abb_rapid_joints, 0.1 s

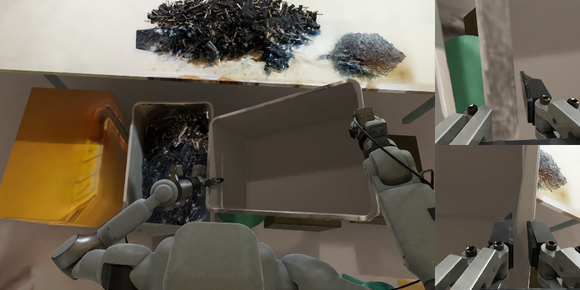R joints -47 -57 10 121 116 -20 3, 491 -429 271, 75 -19 -63, 16 -88 45, 14. L joints 59 -43 7 -126 -111 27 -40, 345 -2 -104, 33 -66 -67, -3 -72 69, 8. Camera 61 -3 1087, 35 2 -94, 6 -100 0
T_ROB_R: MoveAbsJ [-47.1,-57.1,10.4,121.1,115.7,-20.4,3.5], vmax, fine, tool0;
T_ROB_R: g_MoveTo 14.2;
T_ROB_L: MoveAbsJ [58.6,-43.4,6.9,-125.8,-111.3,27.1,-39.6], vmax, fine, tool0;
T_ROB_L: g_MoveTo 8.1;

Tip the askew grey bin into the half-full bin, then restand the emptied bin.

T_ROB_R: MoveAbsJ [-46.6,-55.3,6.4,119.7,114.4,-19.1,3.3], vmax, fine, tool0;
T_ROB_R: g_MoveTo 0.0;
T_ROB_L: MoveAbsJ [54.5,-46.0,9.3,-124.5,-113.2,28.9,-42.8], vmax, fine, tool0;
T_ROB_L: g_MoveTo 0.0;
